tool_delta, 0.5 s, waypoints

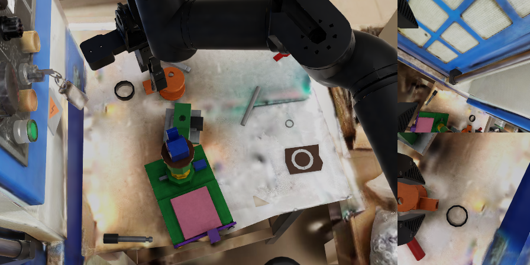R -103 952 508, -1 100 -1, -48 0 88, 47. L -209 511 -73, -32 84 44, 81 0 59, 108. Camera 1039, 0 93 37, 100 0 0

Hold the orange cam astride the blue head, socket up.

R504510518501498515499 L500500500500500500501
